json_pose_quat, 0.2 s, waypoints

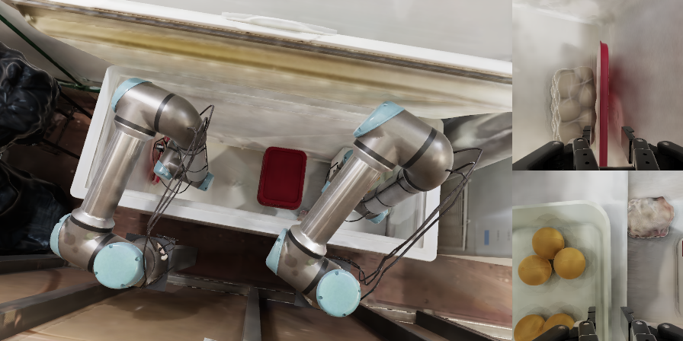R 413 -422 344, -1 -20 -98, 4 98 -20, 30. L 456 393 256, 3 44 -90, 5 89 44, 37. Camera 98 -61 1748, 21 3 -98, 12 -99 0
{"right": {"position": [0.413, -0.422, 0.344], "rotation": [0.002, -0.022, -0.995, 0.099], "gripper": 0.030}, "left": {"position": [0.456, 0.393, 0.256], "rotation": [0.009, 0.030, 0.973, 0.228], "gripper": 0.037}}

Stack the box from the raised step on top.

{"right": {"position": [0.412, -0.427, 0.312], "rotation": [0.002, -0.022, -0.995, 0.098]}, "left": {"position": [0.457, 0.394, 0.256]}}
